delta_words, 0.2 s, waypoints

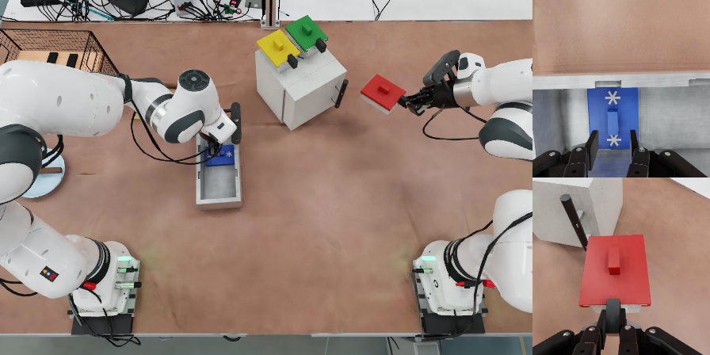R 430 837 554, -42 82 38, 67 0 74, 17. L -166 956 457, 0 100 -1, 6 -1 -100, 37. Camera 1044, 0 94 34, 100 0 0

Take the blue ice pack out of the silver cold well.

R right 0 tipaway 0 close 16 L left 2 down 30 away 4 tipaway 1 ccw 1 open 1
